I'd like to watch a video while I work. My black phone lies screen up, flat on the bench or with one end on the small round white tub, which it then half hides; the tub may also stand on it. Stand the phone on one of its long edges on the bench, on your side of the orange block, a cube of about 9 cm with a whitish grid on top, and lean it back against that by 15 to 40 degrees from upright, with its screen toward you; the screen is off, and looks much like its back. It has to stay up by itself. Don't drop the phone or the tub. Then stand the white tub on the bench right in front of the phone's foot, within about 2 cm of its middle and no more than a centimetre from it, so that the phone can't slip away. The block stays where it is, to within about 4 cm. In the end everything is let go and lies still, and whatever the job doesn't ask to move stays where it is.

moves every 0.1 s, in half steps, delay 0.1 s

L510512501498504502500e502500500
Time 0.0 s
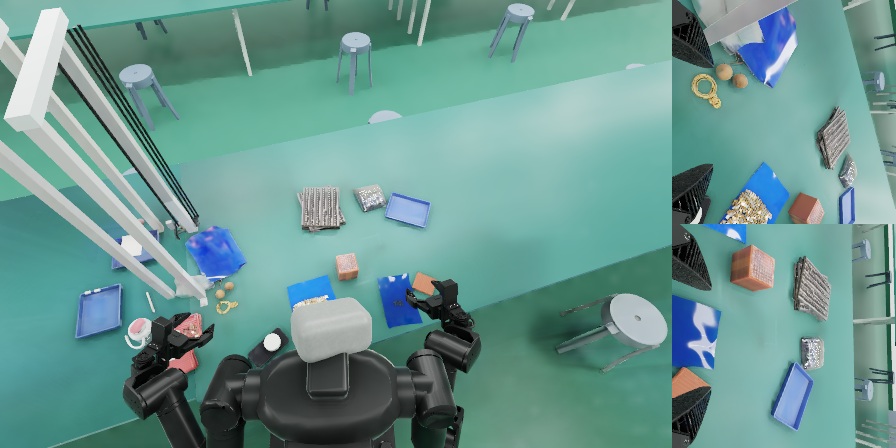C557 R574783367474557578595502530092e566776248 L387785337532558575592500461092e421766227

L538542504496514504500e508502498
L582580503492530506500e518502497
L624614496486544507500e526504496
L661628484484554507500e530504494
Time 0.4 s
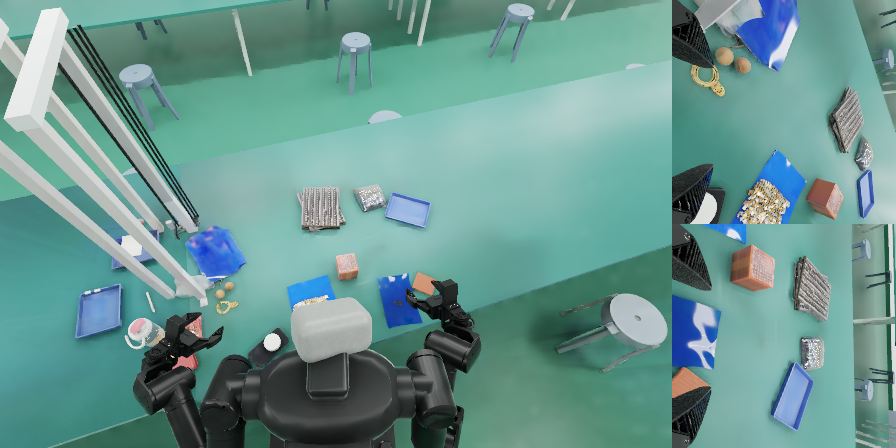C557 R574783367474557578595502530092e566776248 L400799338540564565583504445092e424766226

L684626469486560505500e533502492
L683610455488560501500e533500492
L657584451490550499500e526500494
L604550464494532500500e518500495
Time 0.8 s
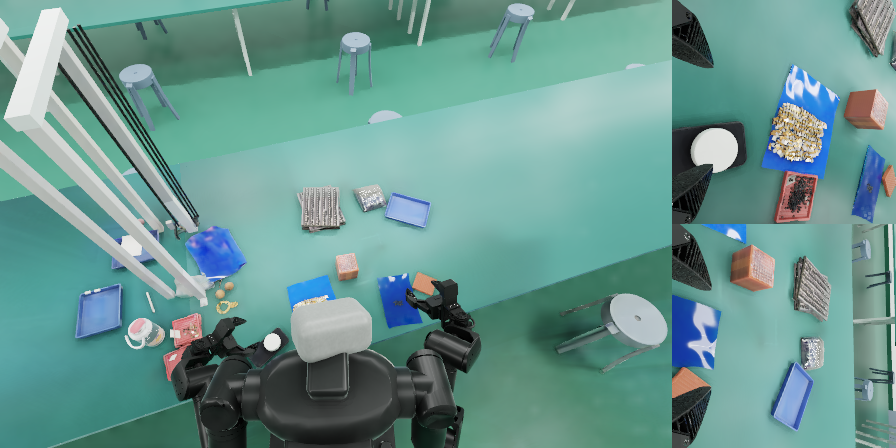C557 R574783367474557578595502530092e566776248 L429819331556571543559502419092e428767225

L547520483498514498500e510500497
L512506495
L502502498
hold
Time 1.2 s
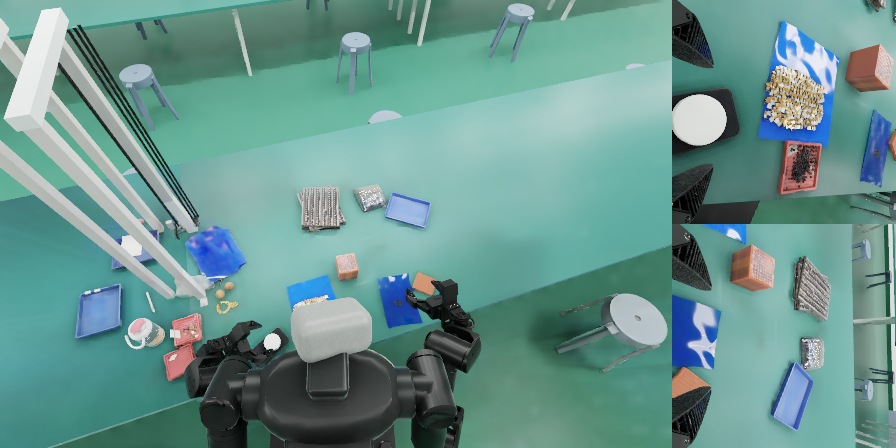C557 R574783367474557578595502530092e566776248 L438823328561571536550500414092e431767225

hold
L504512498
L506524498
L506530498e465488490
L506530496e453482489
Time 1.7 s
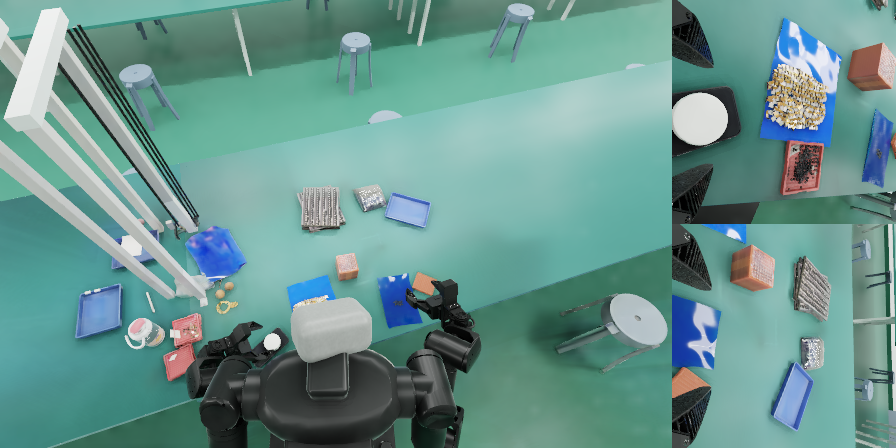C557 R574783367474557578595502530092e566776248 L439826328561571536551501414092e430766225

L507534490
L508534493496500500500
L506526496e460488498
L506524500e448484499
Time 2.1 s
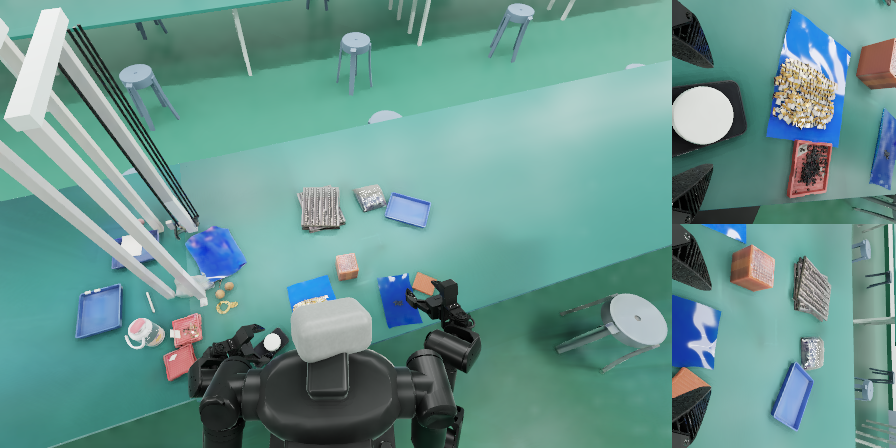C557 R574783367474557578595502530092e566776248 L440832328561571536551500414092e425765223

L504530494
L506534496
L504526500e466492506
L502518502e460488506
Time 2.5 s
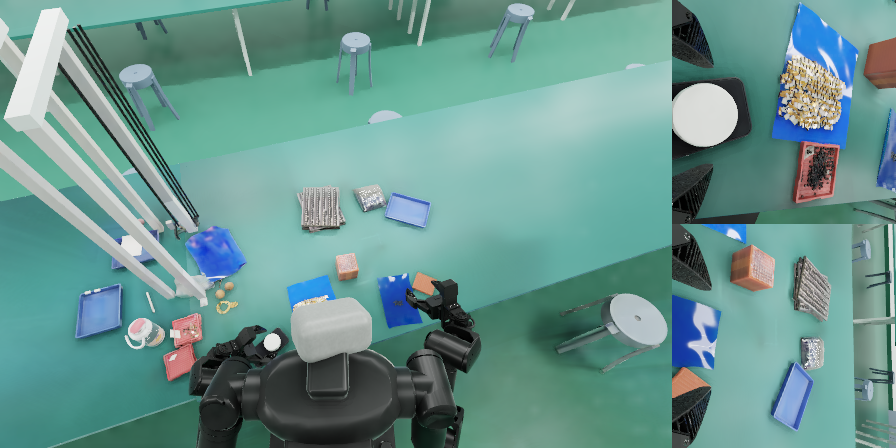C557 R574783367474557578595502530092e566776248 L441837328561571536552499414092e418763224

L500516494
L502512494498502500460
L502504498500500500460
L502500500500500500460
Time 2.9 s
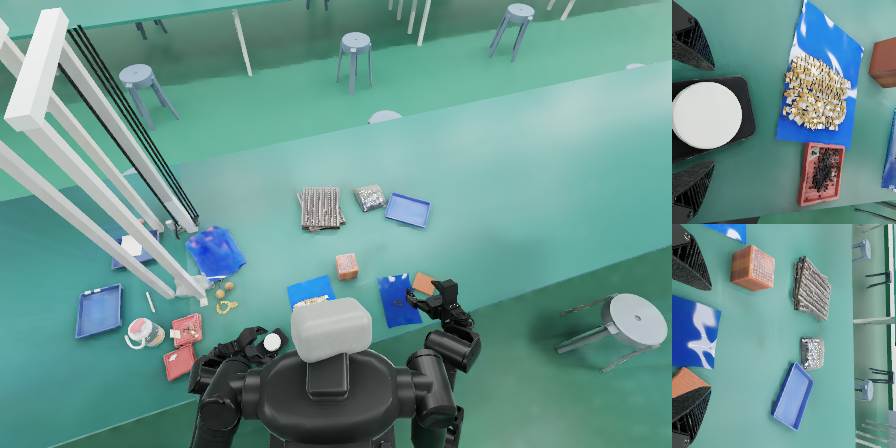C557 R574783367474557578595502530092e566776248 L441840328561571535551499414079e414762224

L502500500500500500460
L502500500500500500460
L502500500500502500460
L502500500500502500460
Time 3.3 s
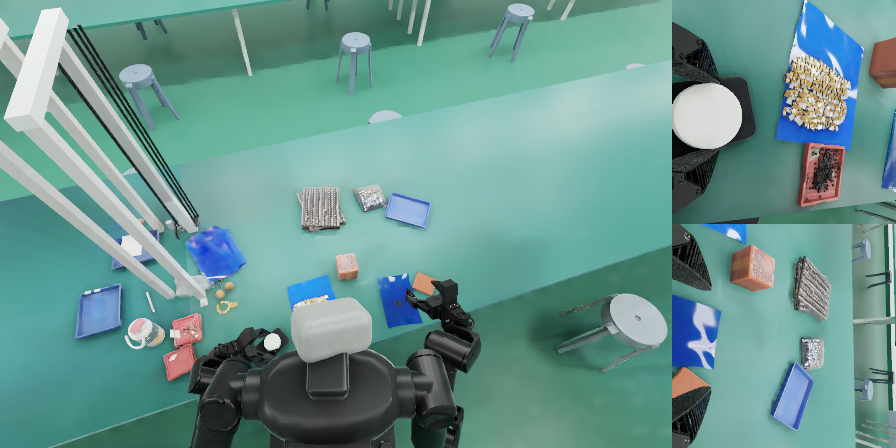C557 R574783367474557578595502530092e566776248 L441840328561571535551499414064e414762224

L500484500
L498468502
L498444502e477478485
L498432502e473472482
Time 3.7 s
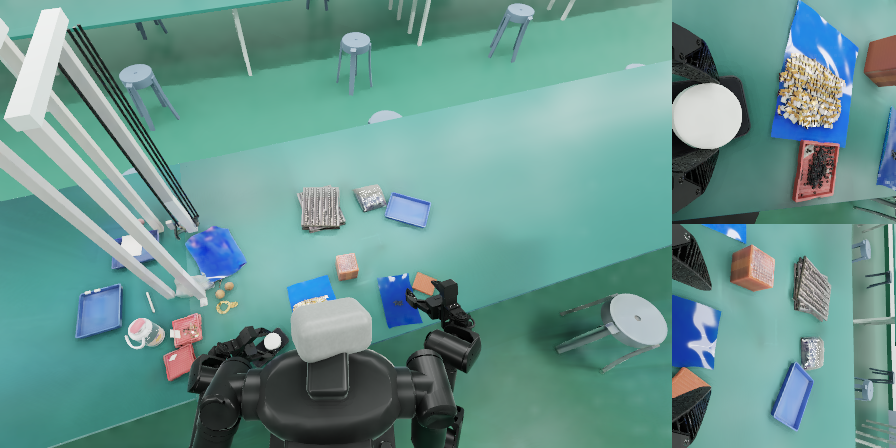C557 R574783367474557578595502530092e566776248 L442835328561571535551498414064e413761224

L496456500
L498484500
hold
hold
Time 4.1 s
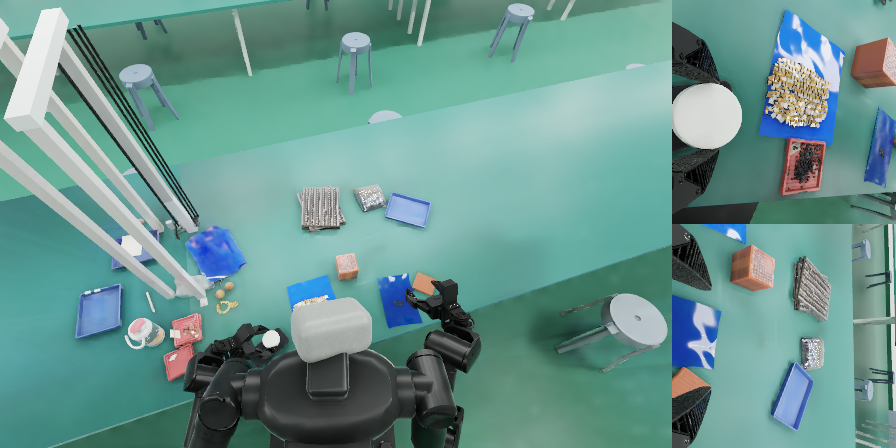C557 R574783367474557578595502530092e566776248 L441828328561571535550499414064e411758222

hold
L493506512500498500490e502508508
L485520543502496502490e508530535
L477536581502494502490e512556569
L479540609502494498490e516568597
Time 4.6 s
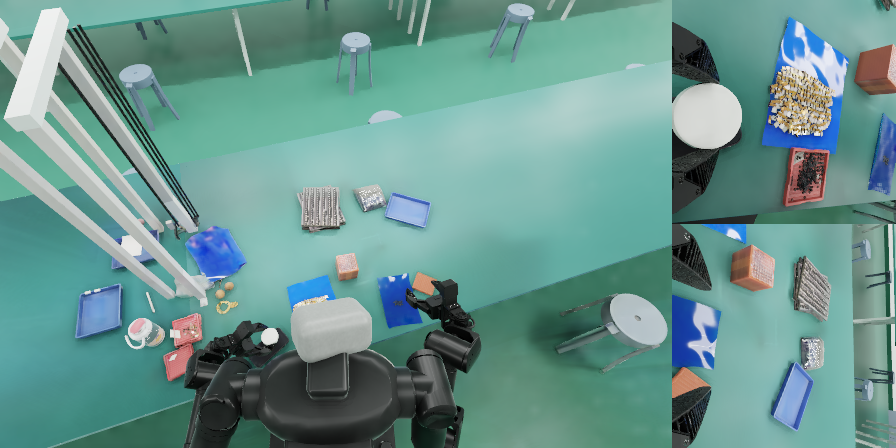C557 R574783367474557578595502530092e566776248 L439831333560572536552500414064e411762227

L485536621502494498490e517566609
L491524610e516550601
L499510576e512530571
L502504536e506512534
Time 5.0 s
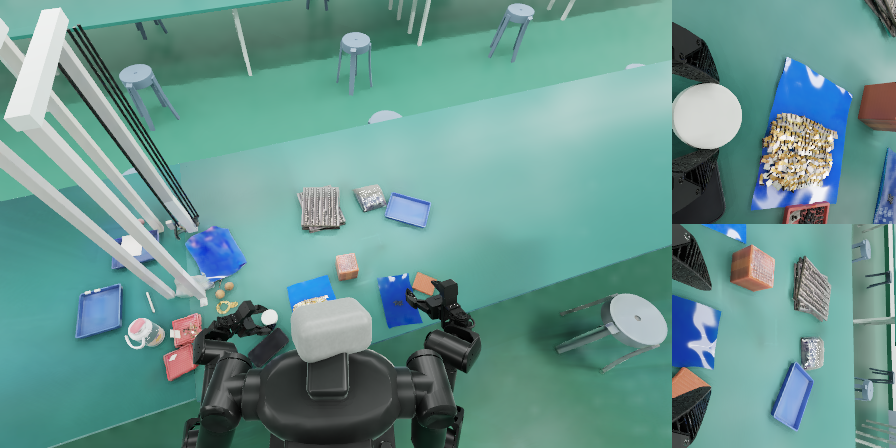C557 R574783367474557578595502530092e566776248 L436838353559571538554500416064e414772244

L503502510
hold
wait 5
L500504500
L500506500
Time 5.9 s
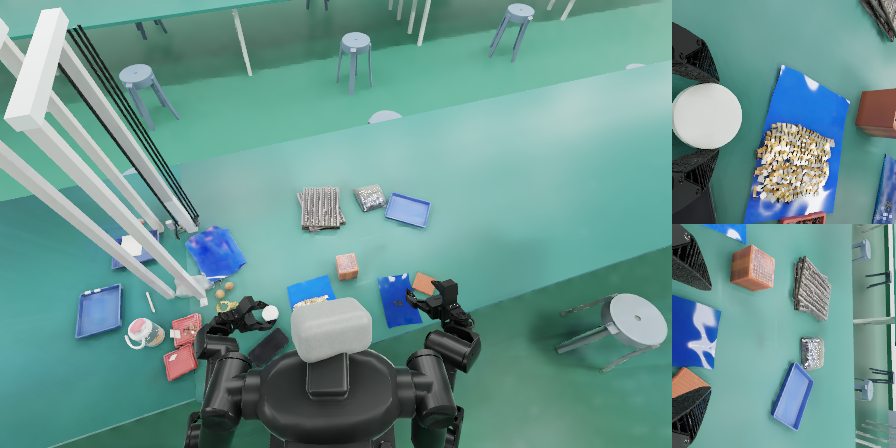C557 R574783367474557578595502530092e566776248 L436838356559571538554500416064e414774248

L500508500
L500508500e482494501
L502508500e480492501
L498510496
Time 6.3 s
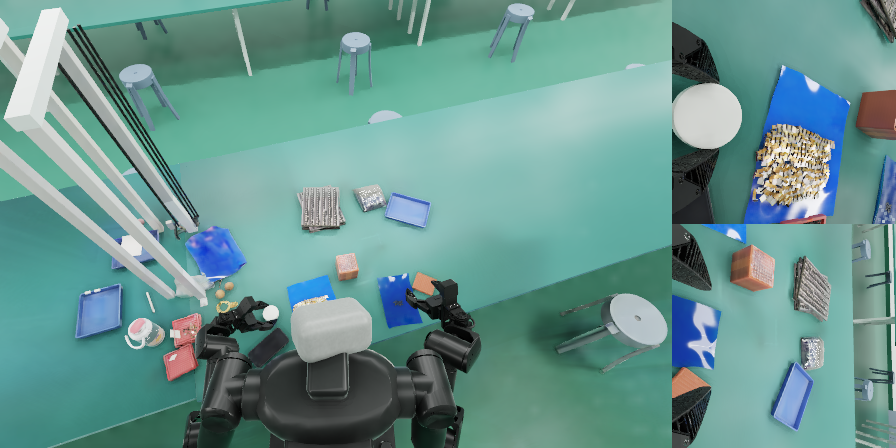C557 R574783367474557578595502530092e566776248 L436839356559571539555501416064e413773248

L500510496
L498506498
L500506500
L500506500
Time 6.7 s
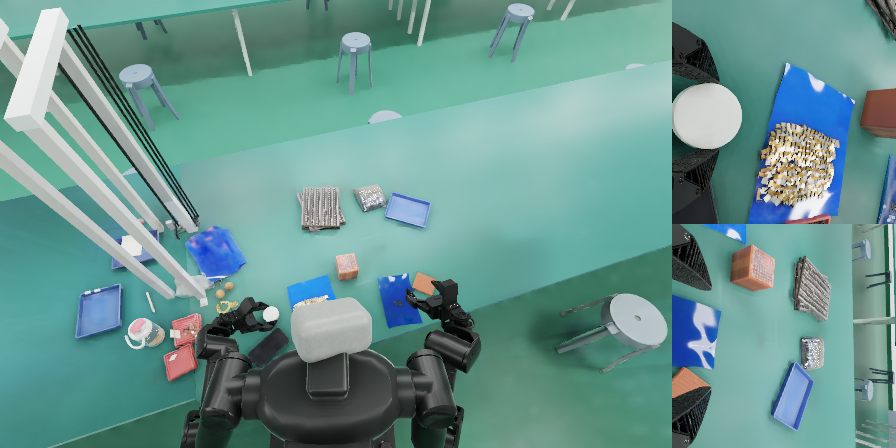C557 R574783367474557578595502530092e566776248 L436841356559571538555500416064e412773248

L500508500e484494501
L498508500e484494501
L498510498
L500510498
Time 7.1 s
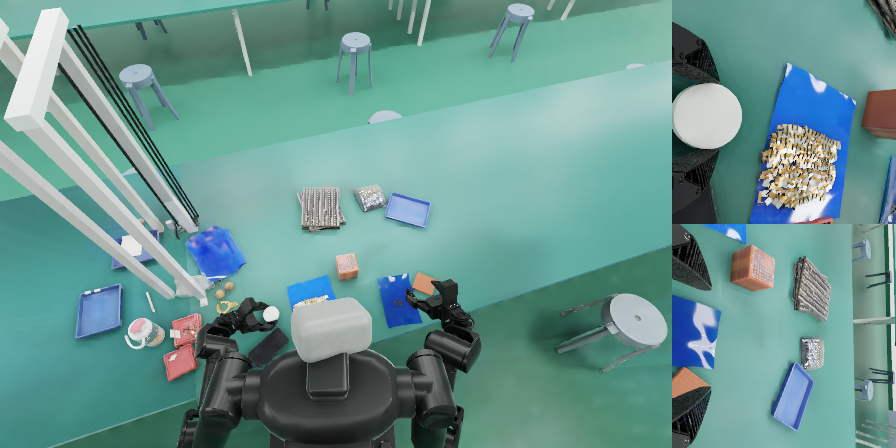C557 R574783367474557578595502530092e566776248 L436842356559571539555500416064e411772248

L500508498
L498506500
L498506500
L500500500
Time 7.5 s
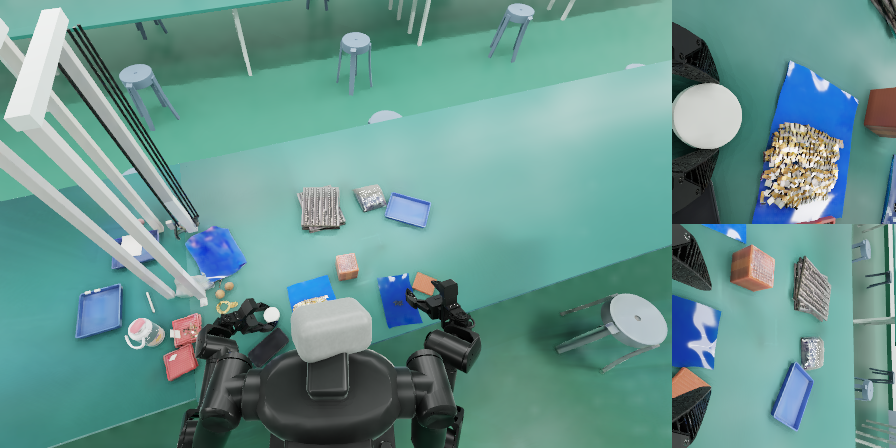C557 R574783367474557578595502530092e566776248 L437843356559571539554501416064e411773248

hold
hold
hold
hold
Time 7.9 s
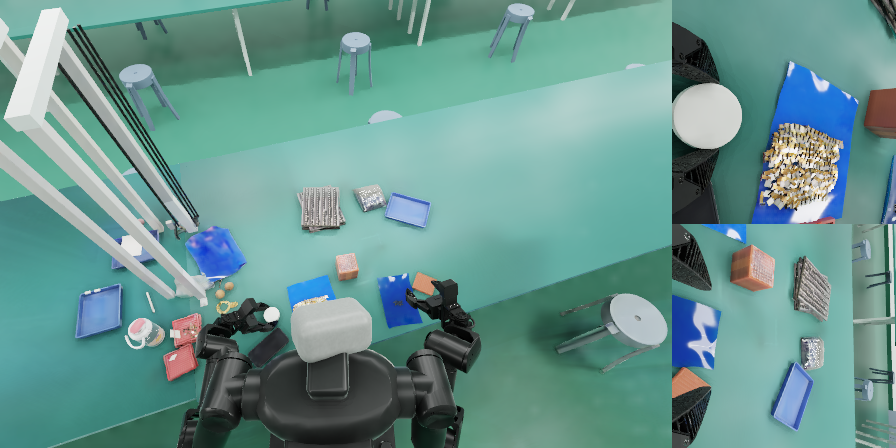C557 R574783367474557578595502530092e566776248 L437843356559571539554500416064e411773249

L500500500500500500529
L500500500500500500529
L500500500500500500526
L500500500500500500513
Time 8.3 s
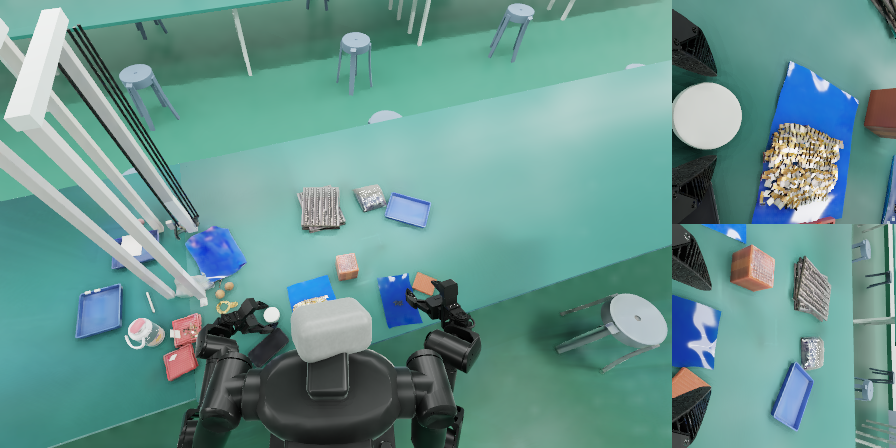C557 R574783367474557578595502530092e566776248 L437843356559571539554500416084e411773249

hold
hold
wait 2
L498486500
L496470498
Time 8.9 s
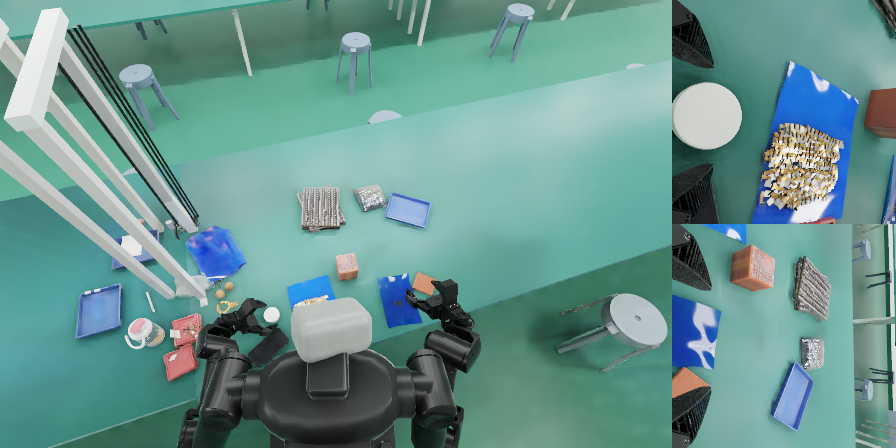C557 R574783367474557578595502530092e566776248 L437843356559571538555500416092e410772248

L490436495
L486414493
L488438499
L494478502
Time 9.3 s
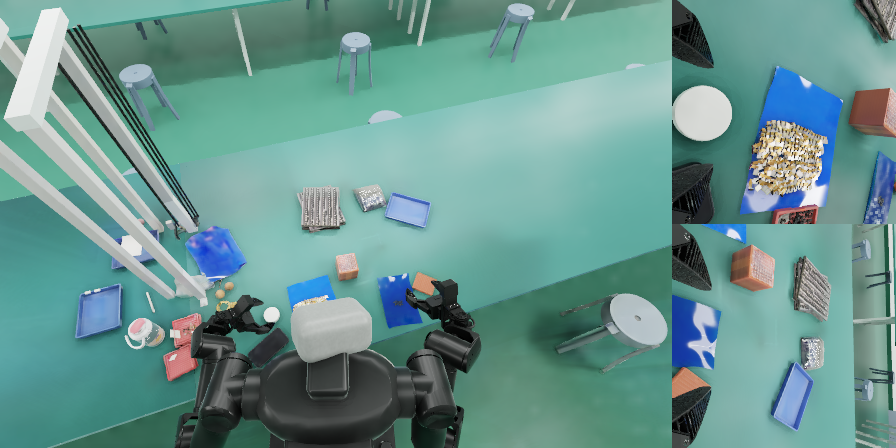C557 R574783367474557578595502530092e566776248 L435832355559571538554500416092e409771246

hold
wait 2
L503506484498498502500e503496486
L509520446491494509500e513488457
L514530403483488517500e527476421
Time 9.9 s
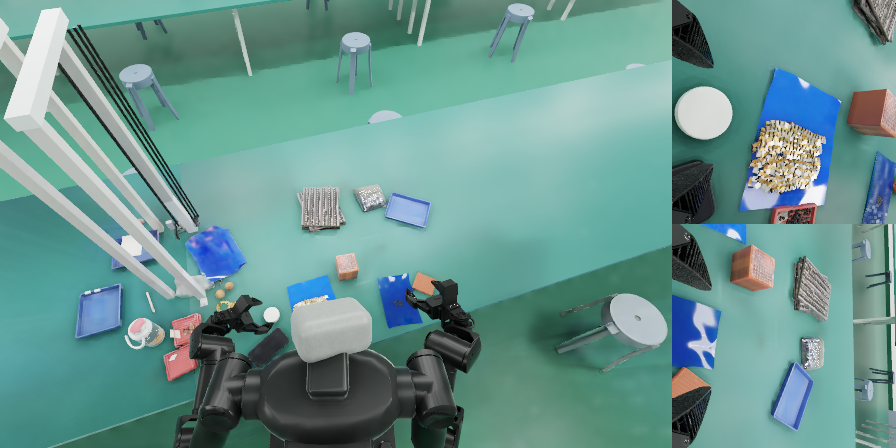C557 R574783367474557578595502530092e566776248 L435831353557573538556500417092e409770242

L520524373479482519500e536462398
L512504370483478521500e537450392
L505488388487480517500e534448408
L502484426491486509500e522462439
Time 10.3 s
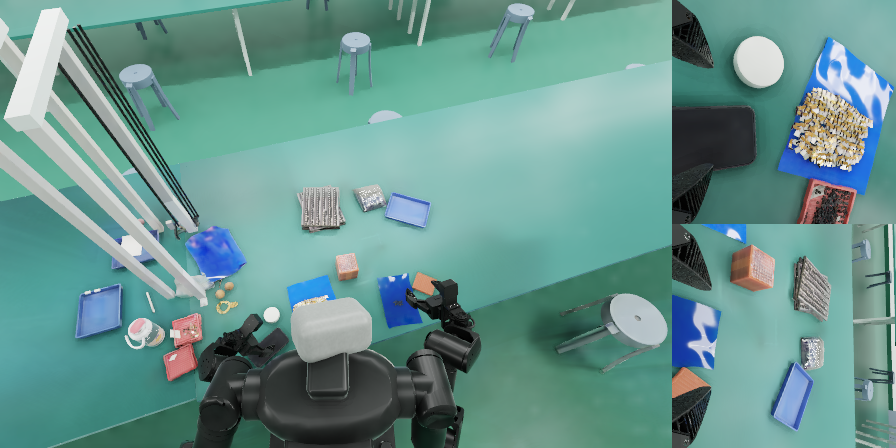C557 R574783367474557578595502530092e566776248 L435835330540585535567500425092e415763226

L504490470496494504500e510482475
L502496494
hold
hold
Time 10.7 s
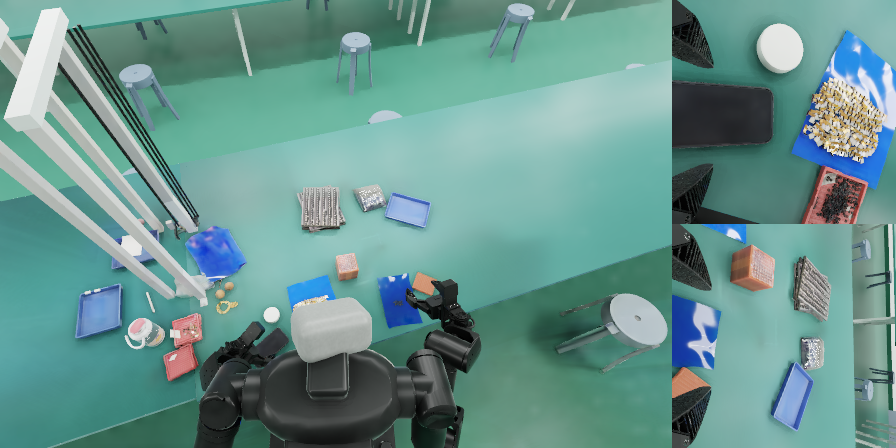C557 R574783367474557578595502530092e566776248 L435834323535587534570500428092e417759220

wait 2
L504510502
L504522504
L504526502
L504526502e482498507
L504528504e475496509
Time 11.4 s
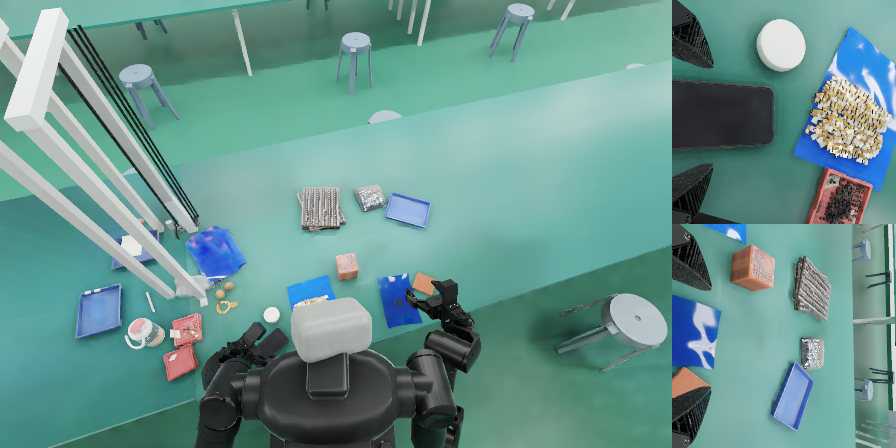C557 R574783367474557578595502530092e566776248 L436837324536587534570500428092e417760220

L500526502
L502526502
L504528504502498500500
L502524502
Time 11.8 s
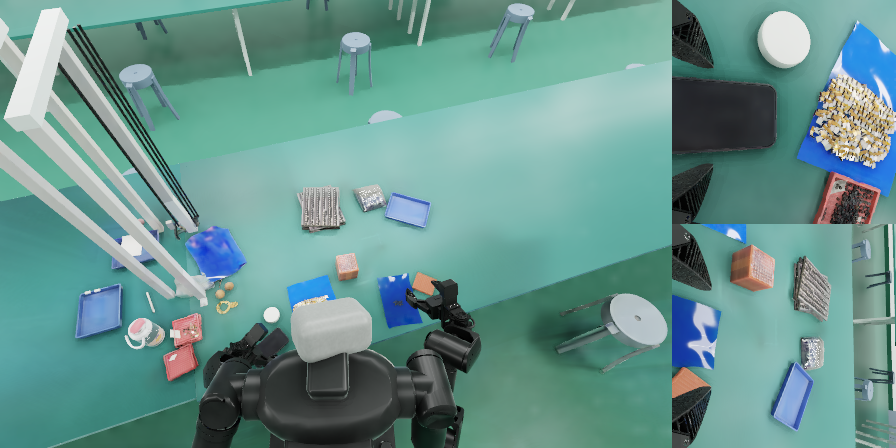C557 R574783367474557578595502530092e566776248 L436842325535587535570500428092e415760222

L502518498e482498507
L500514502e475496509
L498510498498502502460
L500506498498502500460
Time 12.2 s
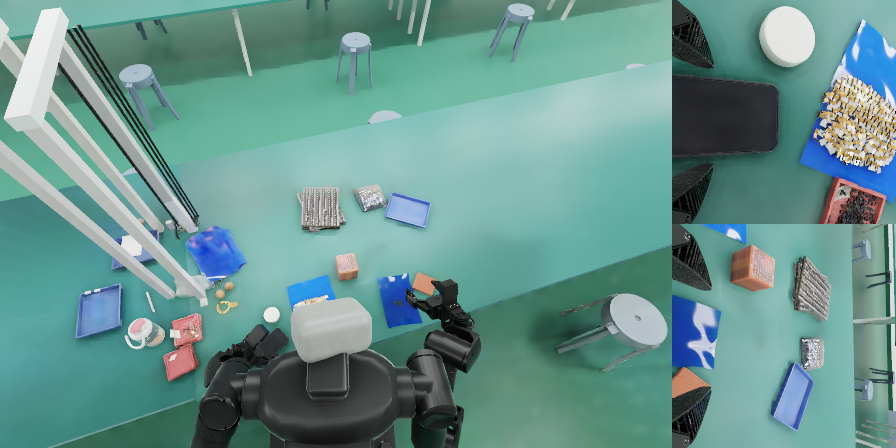C557 R574783367474557578595502530092e566776248 L437845325535587535571500429090e413760222

L500502500500500500460
L498502500500500500460
L498502500500500500460
L498502500500500500460
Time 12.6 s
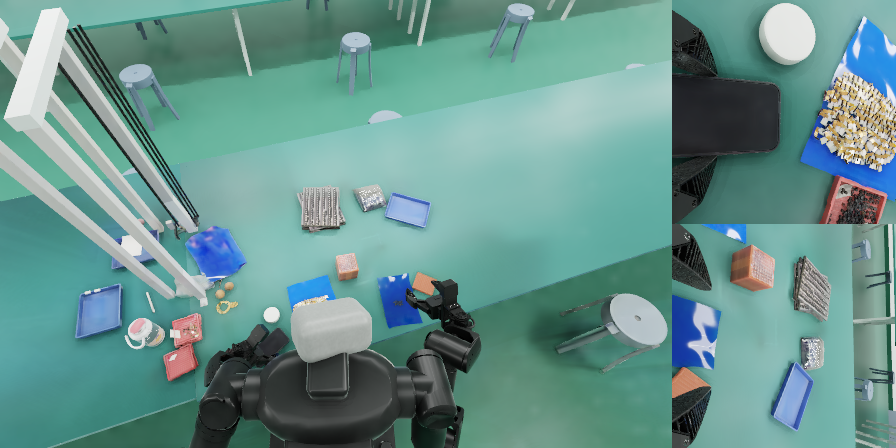C557 R574783367474557578595502530092e566776248 L437845325536587535570500429077e413760223

L498486500
L498470500
L498444502
L498430504
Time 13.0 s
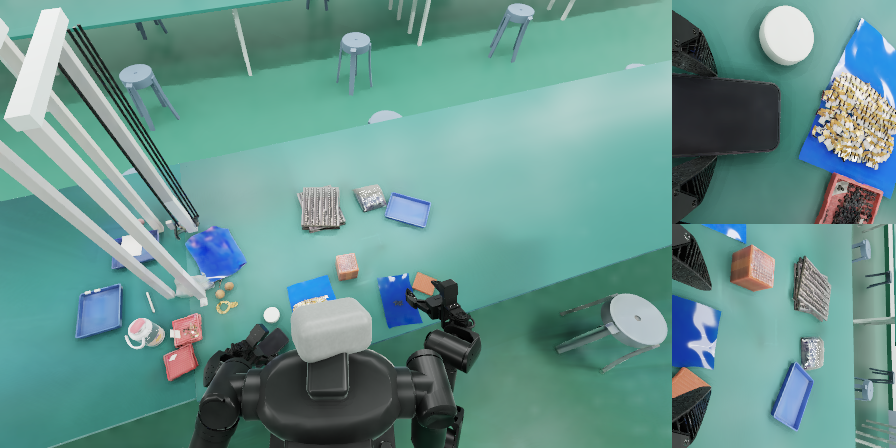C557 R574783367474557578595502530092e566776248 L437842324536587534570499429077e412759222

L500452504
L500480504
hold
hold
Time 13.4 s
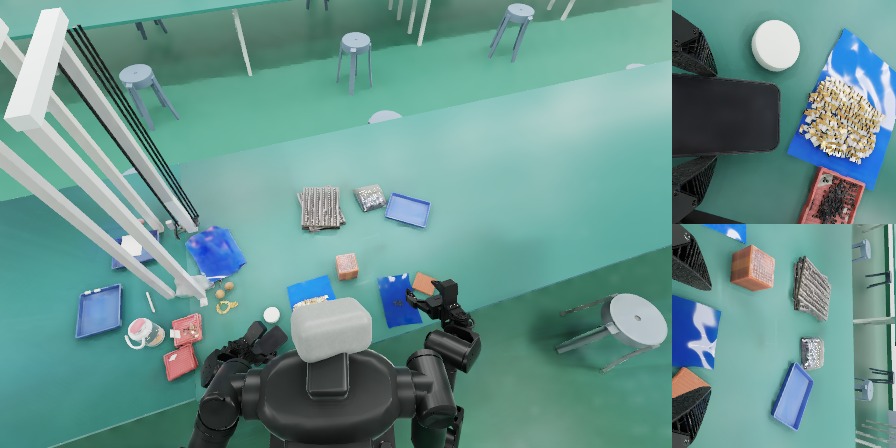C557 R574783367474557578595502530092e566776248 L437835324536587535570499429077e411758221

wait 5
L507498514504504502490e498504508
L531492550516516503490e486516527
L566482598532530504490e475530557
L596468630544544507490e463538584
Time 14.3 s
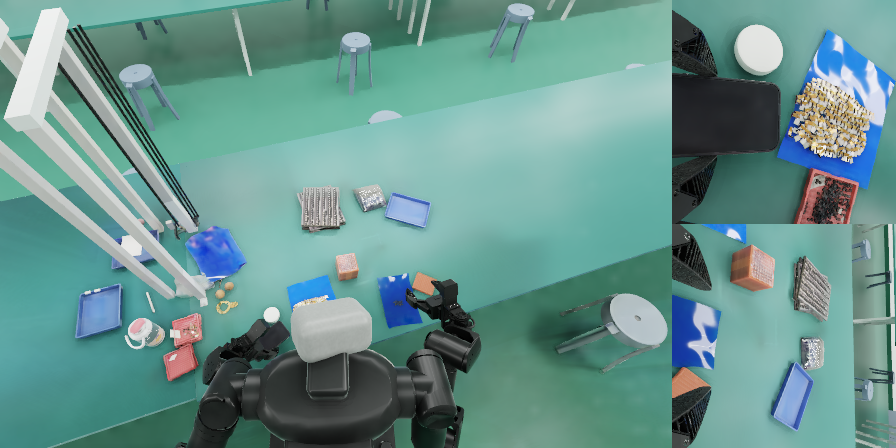C557 R574783367474557578595502530092e566776248 L442833334538583541562510422077e408760228

L622452642554556509490e453538607
L640442635559562512490e449530621
L644440611559566514490e446516629
L635446580557568516490e446502629
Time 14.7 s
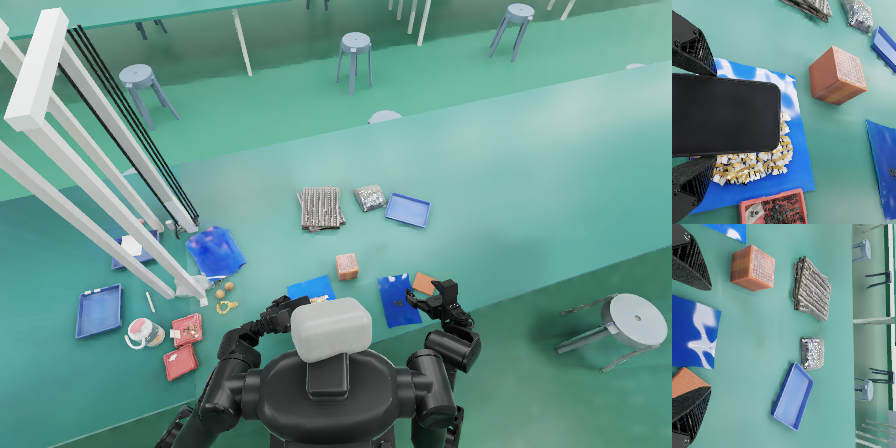C557 R574783367474557578595502530092e566776248 L464823358549569552530543415077e400765245

L613458551553564517490e449486621
L585476523543556517490e454476605
L556492505533548514490e461470584
L532502498523536511490e470472562
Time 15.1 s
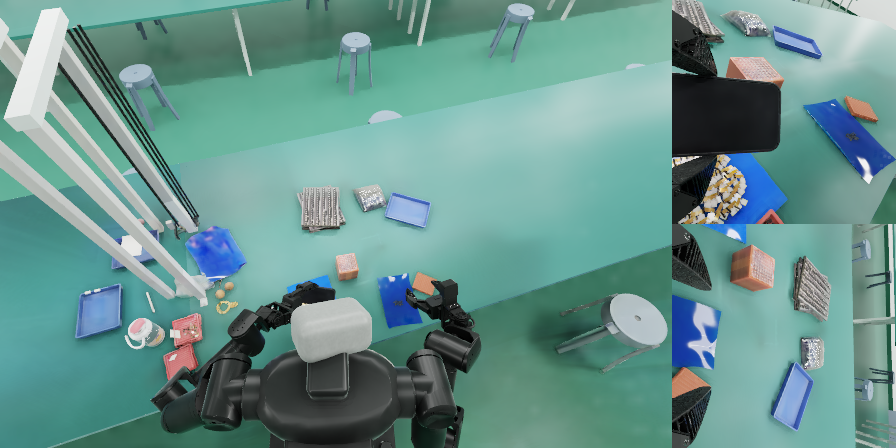C557 R574783367474557578595502530092e566776248 L486815367565557550490571431077e390763266

L512506499513520509490e482482537
L504502500506508504490e493492516
hold
hold
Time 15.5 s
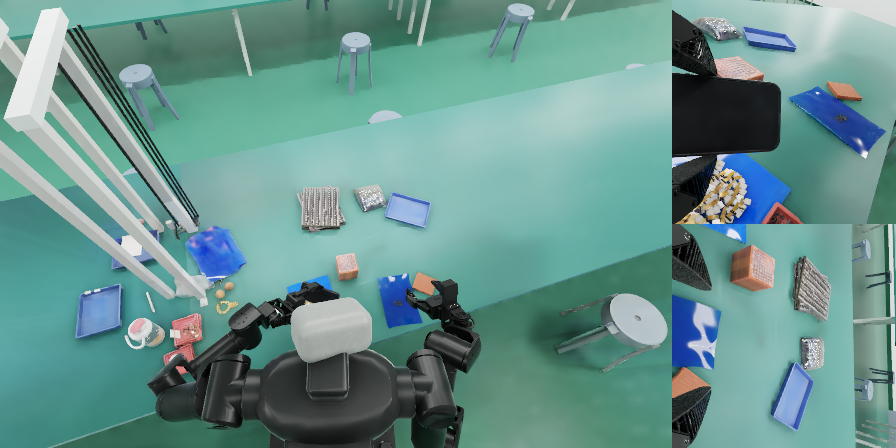C557 R574783367474557578595502530092e566776248 L488815366568557546478576439077e387760274

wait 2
R490502505500496502500e502502506
R457510519498488508500e503506522
R413516539497476518500e505510546
R369520550495464524500e508512571
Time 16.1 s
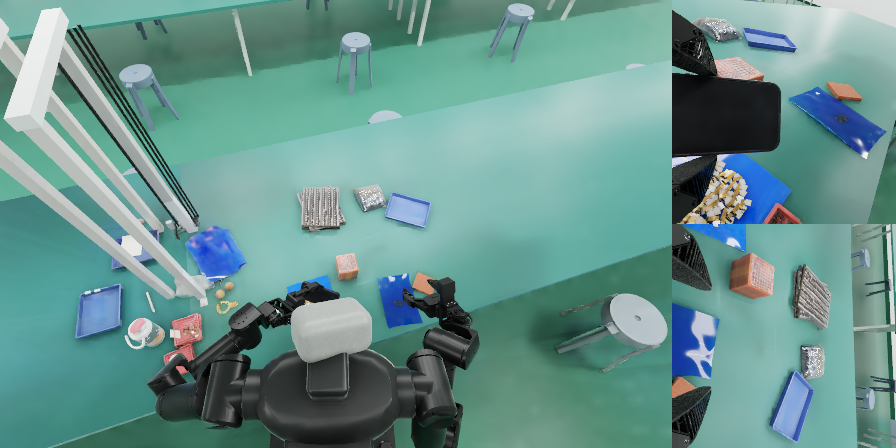C557 R568784369467556576593506535092e567777252 L488815367569556546478576439077e387760274

R337520552490452527500e511512591
R309516542486442527500e513506609
R302514528483438523500e515498619
R305516508479434517500e514488625
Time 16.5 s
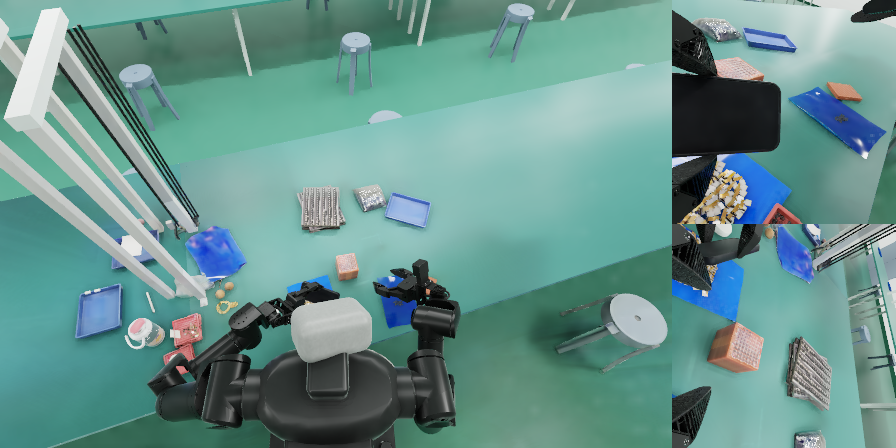C557 R535789377434552554573527563092e569778269 L488815367569556546478576439077e387760274

R326520487475434509500e516476629
R359526471472438500500e516466627
R398532462468442492500e515456621
R438538462467450486500e515448613
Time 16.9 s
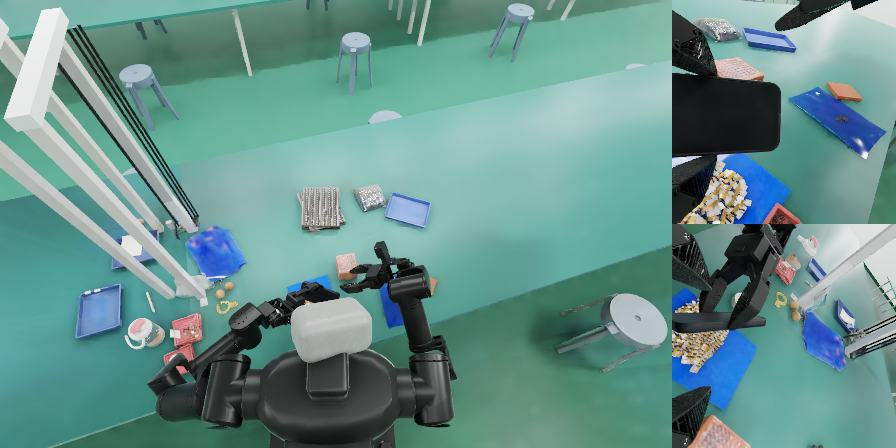C557 R502794373416554509537545581092e572773293 L488815367569556546478576439077e387760274

R476540468467462480500e516444599
R507538476471472476500e515442583
R527532488475480476500e514446569
R536524496479488479500e513452555
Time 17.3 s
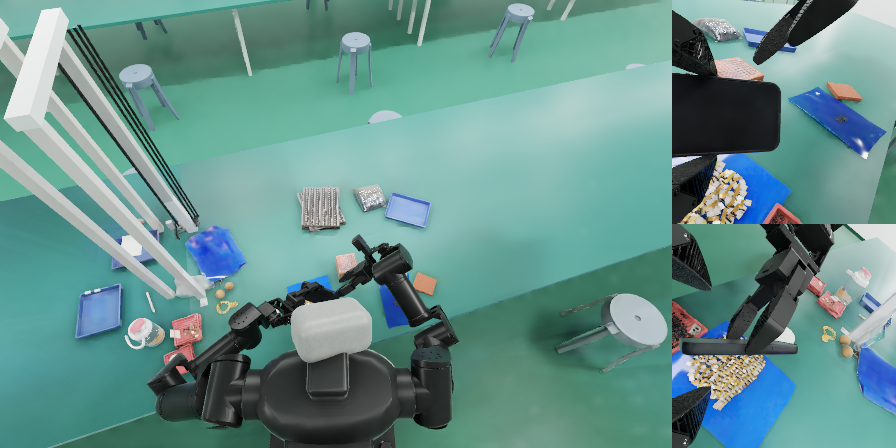C557 R498801366425562475523559577092e574763311 L488815367569556546478576439077e387760274

R534516500483492483500e510462541
R524508501491496489500e505476524
R512504503e504490508
R504500502
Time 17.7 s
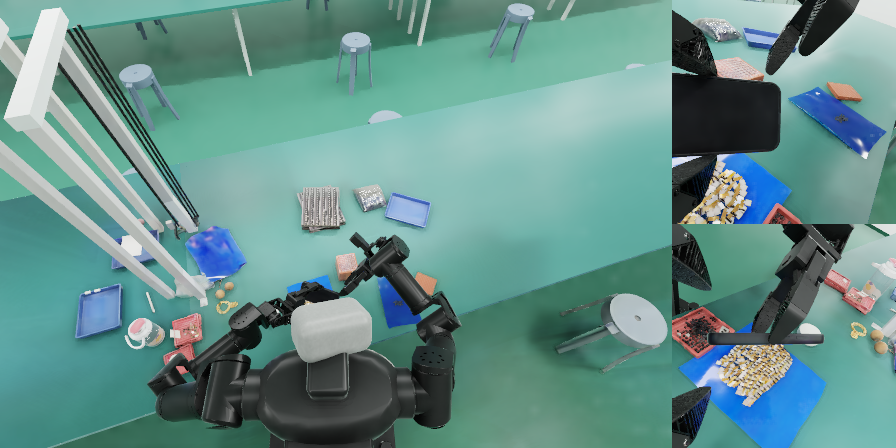C557 R503804366433566465525564573092e576757319 L488815367569556546478576439077e387760274

hold
hold
hold
hold
R492508496500500500460
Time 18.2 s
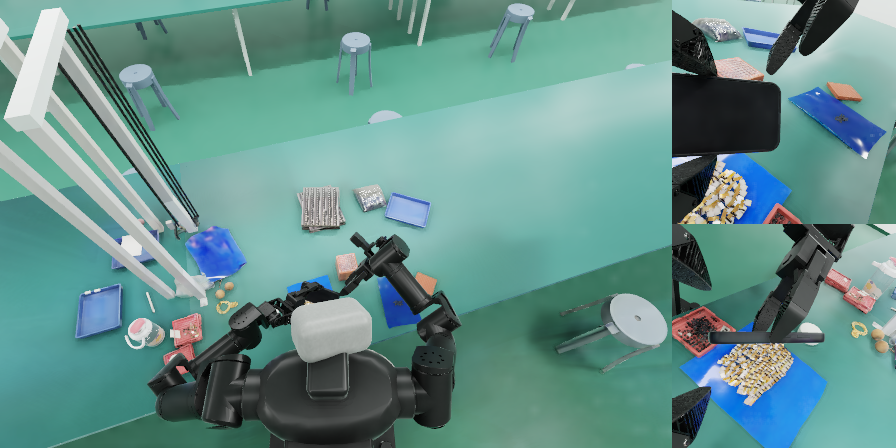C557 R503804366433566465525564573092e576757319 L488815367569556546478576439077e387760274

R485516491500500500460
R479518487498500500460
R479520487498500502463e500502498
R479520489500500500478e502500500
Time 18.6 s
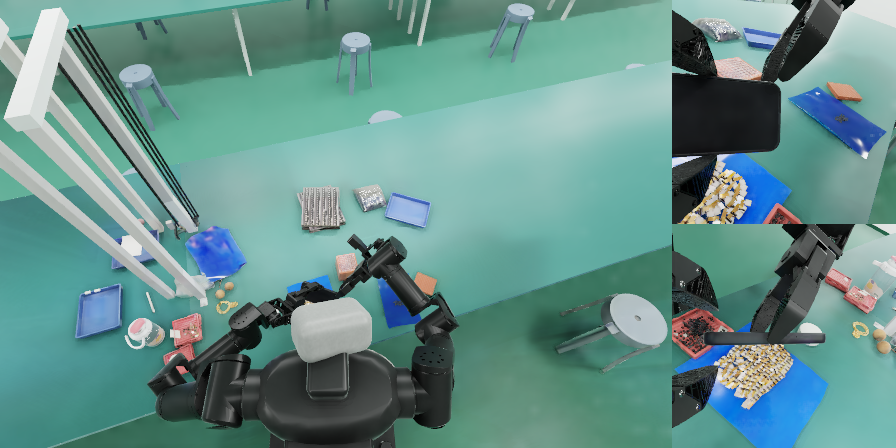C557 R500806364433565465525565572051e575758318 L488815367569556546478576439077e387760274

R485520491500500498487
R482516493500500500495
R481516491
R483516489
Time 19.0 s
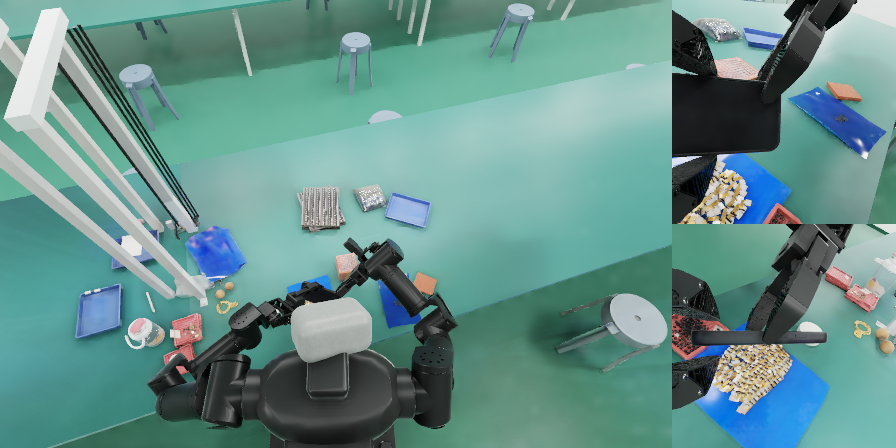C557 R497810363433566465525565572035e574758318 L488815367569556546478576439077e387760274

R485512491
R490508495500500500466
R496504498500500500466e504498500
R498502500502500500475e506496502
